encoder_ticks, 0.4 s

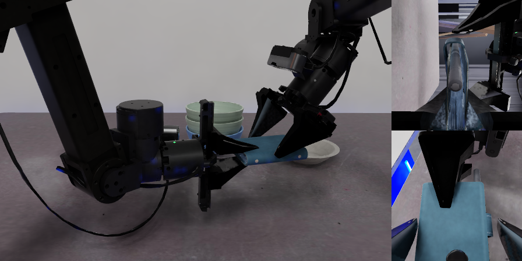R joints 15 107 89 -76 -40 -96, 299 -111 127, -24 61 -76, 95 32 -4, 88. L joints -45 112 39 73 28 -87, 275 -85 119, 30 -96 -2, -1 -2 100, 12. Camera -319 -10 353, 95 2 -32, 2 -100 0
2218,3262,3057,1187,1591,960,88,1536,3328,2487,2883,2370,1056,12

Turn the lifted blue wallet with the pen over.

2204,3205,3050,1178,1594,969,89,1536,3328,2487,2883,2369,1056,2
